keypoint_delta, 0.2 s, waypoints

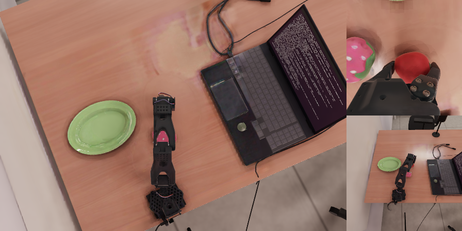R -31 1560 352, 0 100 0, -13 0 99, 52. Camera 1587, 0 98 21, 100 0 0

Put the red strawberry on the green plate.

R498479502495499534505500455
